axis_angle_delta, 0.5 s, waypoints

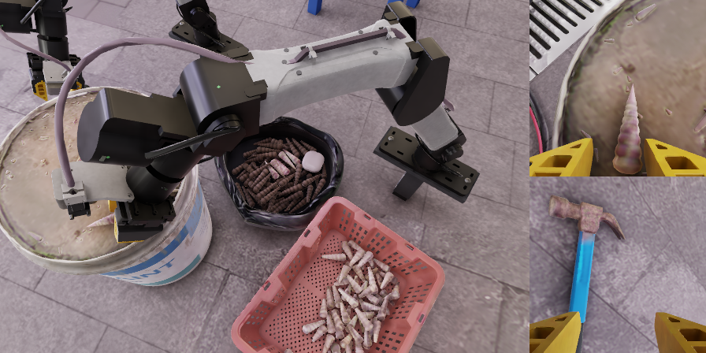R 357 -453 187, 50 9 -86, 80 -43 42, 47. L 493 -5 378, 57 -36 -74, -53 -85 0, 32. Camera 512 262 845, -36 -28 -89, -59 81 -1

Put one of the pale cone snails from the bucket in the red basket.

right gripper: 4.8
left position: -1.6 0.9 3.9; rotation: -0.54 -0.84 0.00 2.4
